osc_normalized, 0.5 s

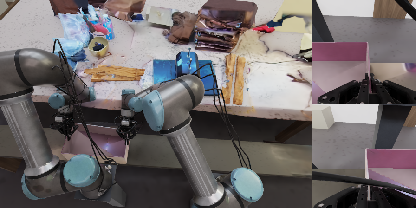R 248 216 99, -69 0 -73, -1 100 1, 6. L 245 572 104, -66 0 -75, -2 100 2, 6. Camera -155 22 1158, 55 3 -84, 8 -100 1

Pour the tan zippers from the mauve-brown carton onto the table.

[-0.001, 0.001, -0.031, 0.000, 0.000, 0.000, 0.99, -0.001, 0.006, -0.035, 0.000, 0.000, 0.000, 1.00]
